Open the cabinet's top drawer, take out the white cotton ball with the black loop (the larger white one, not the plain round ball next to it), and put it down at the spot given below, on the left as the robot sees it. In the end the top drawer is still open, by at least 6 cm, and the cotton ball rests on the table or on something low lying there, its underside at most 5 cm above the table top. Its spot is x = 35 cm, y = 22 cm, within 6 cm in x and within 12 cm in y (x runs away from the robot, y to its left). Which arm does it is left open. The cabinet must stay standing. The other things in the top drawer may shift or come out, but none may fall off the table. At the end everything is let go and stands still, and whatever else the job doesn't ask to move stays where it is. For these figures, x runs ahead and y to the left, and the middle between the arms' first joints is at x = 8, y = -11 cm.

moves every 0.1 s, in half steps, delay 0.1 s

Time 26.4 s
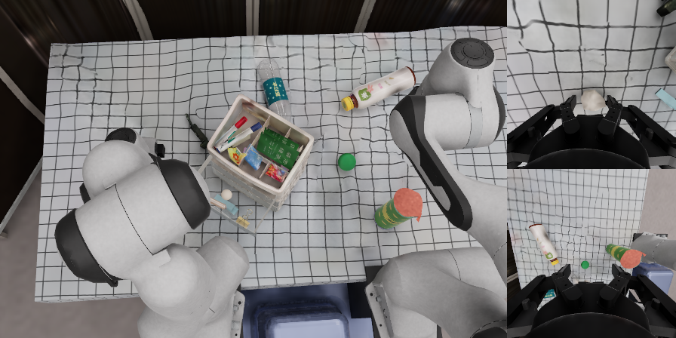C573 R592762351501600495508495400085e600673237 L437828332506599487600493497064e460669285

L499454499
L500416497
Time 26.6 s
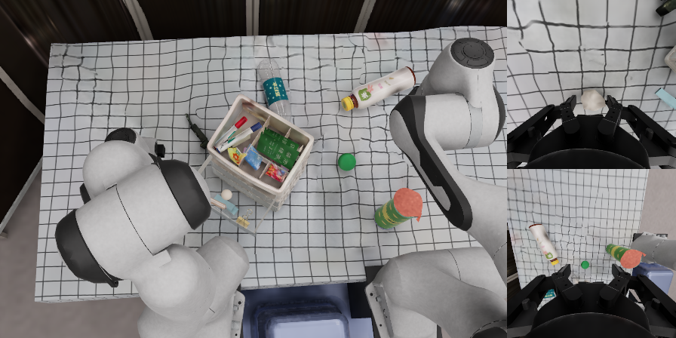C573 R592762351501600495508495400085e600673237 L437827332507599488600493496064e461669284

L500382497
L501368499
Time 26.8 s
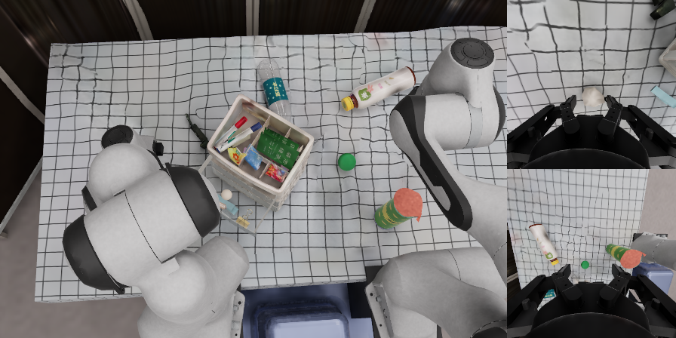C573 R592762351501600495508495400085e600673237 L437823332507599487600492497064e465667281

L506362500
L511384503
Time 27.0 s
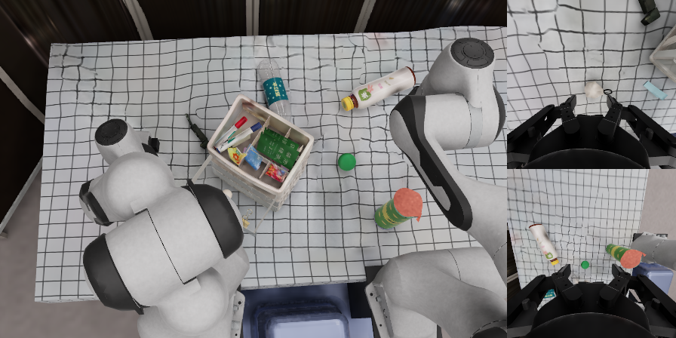C573 R592762351501600495508495400085e600673237 L436814331506599486600493497064e473666273

L514408503
L515442505
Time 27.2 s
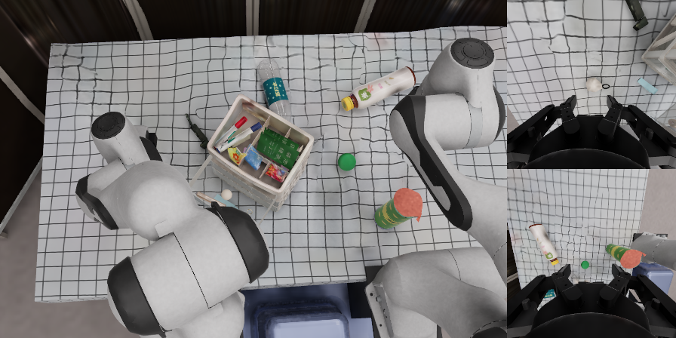C573 R592762351501600495508495400085e600673237 L435806331505599486600495497064e481666266

L515468505
L515486505502498493500
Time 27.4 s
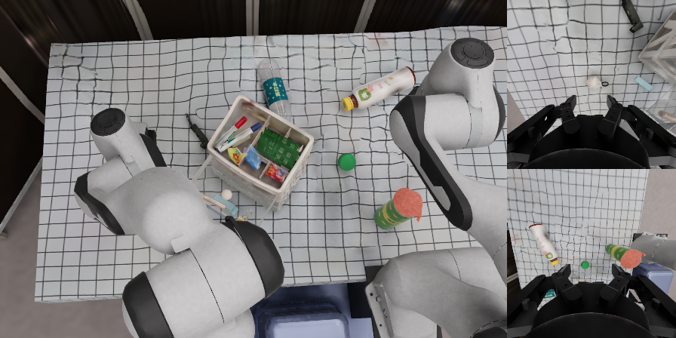C573 R592762351501600495508495400085e600673237 L435801331503599487600496496064e485666262

L518494505502498493500
L518496505502498493500
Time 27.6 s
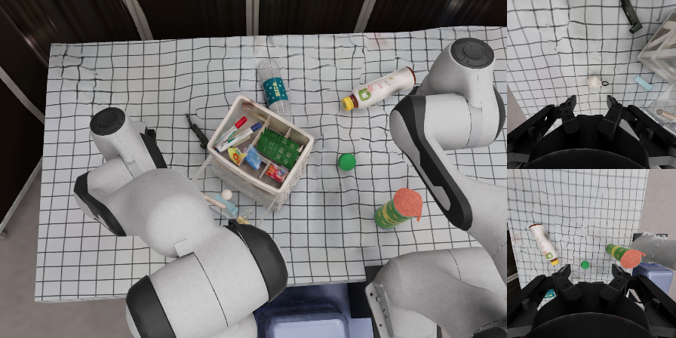C573 R592762351501600495508495400085e600673237 L435801331504599487600496497064e486666261

L514496506500498494500
L507496504
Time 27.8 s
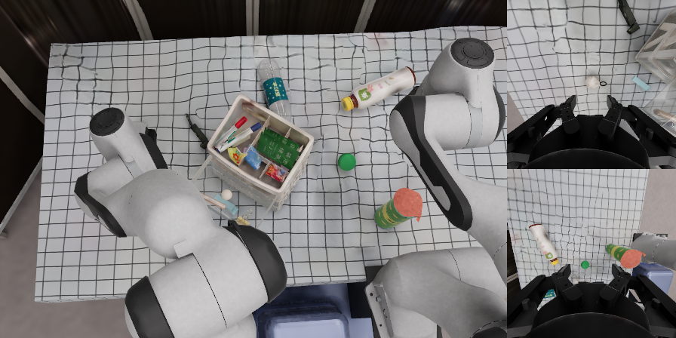C573 R592762351501600495508495400085e600673237 L437801331505599487600495497064e486666261

L503496503
L500496503
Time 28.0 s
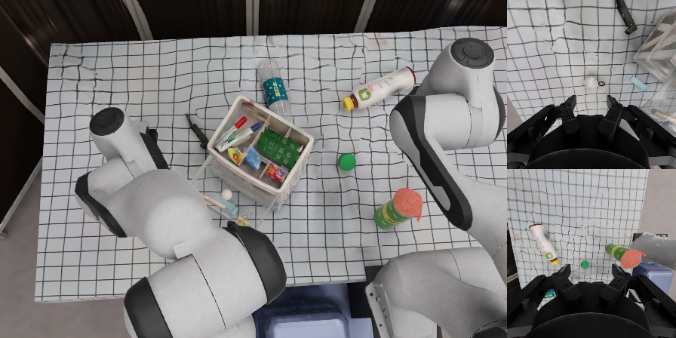C573 R592762351501600495508495400085e600673237 L437801331506599487600494497064e485666260

L500498503
hold
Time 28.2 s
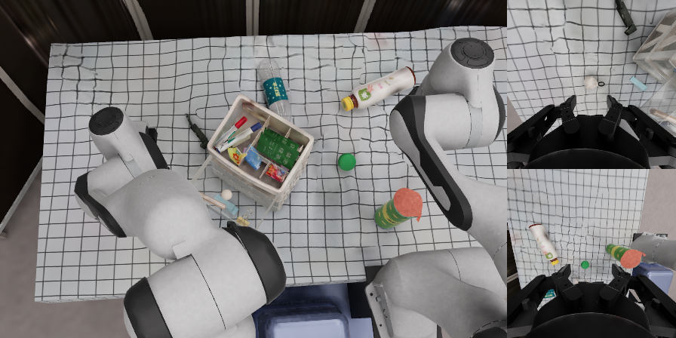C573 R592762351501600495508495400085e600673237 L437800332506599487600493497064e485666260

hold
hold
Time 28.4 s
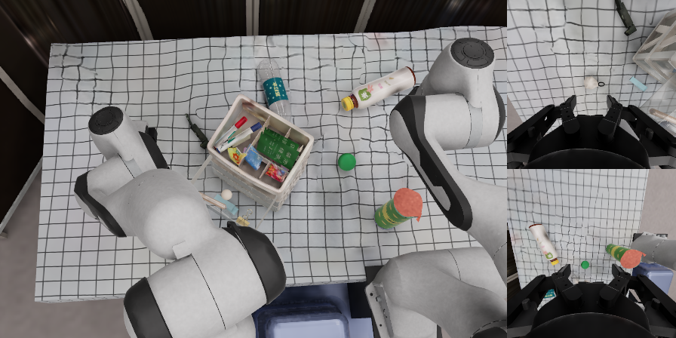C573 R592762351501600495508495400085e600673237 L437800332506599487600493497064e485666260

hold
hold
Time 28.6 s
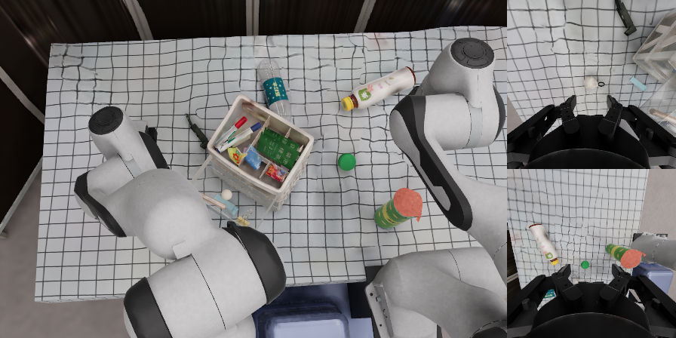C573 R592762351501600495508495400085e600673237 L437800332506599487600493497064e485666260

hold
hold
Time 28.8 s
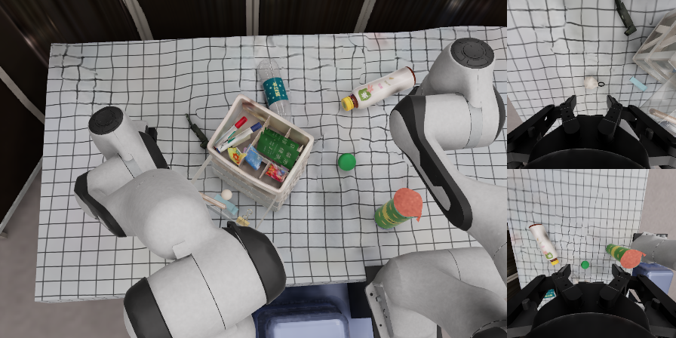C573 R592762351501600495508495400085e600673237 L437800332506599487600493497064e485666260

hold
hold
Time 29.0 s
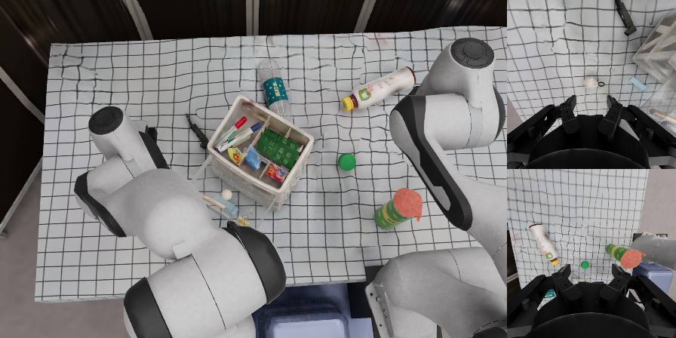C573 R592762351501600495508495400085e600673237 L437800332506599487600493497064e485666260

hold
hold
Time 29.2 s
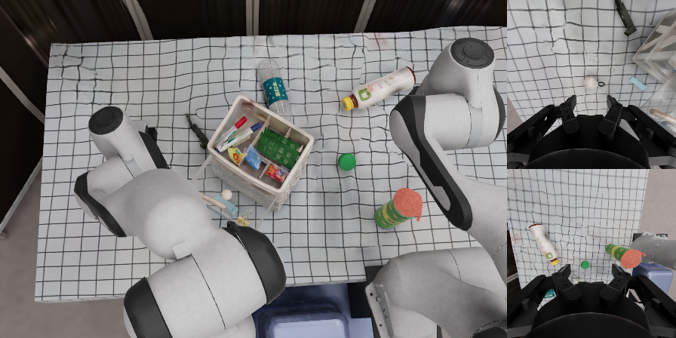C573 R592762351501600495508495400085e600673237 L437800332506599487600493497064e485666260

hold
hold
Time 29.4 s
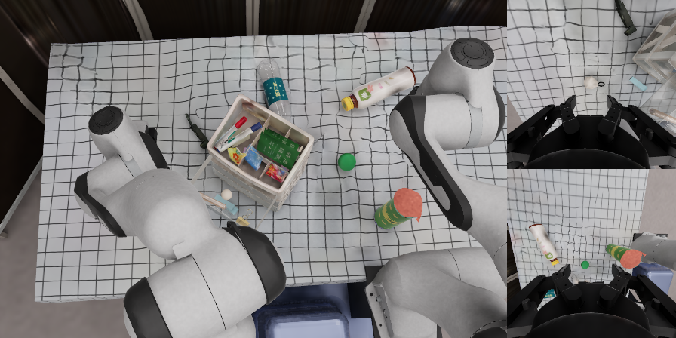C573 R592762351501600495508495400085e600673237 L437800332506599487600493497064e485666260

done
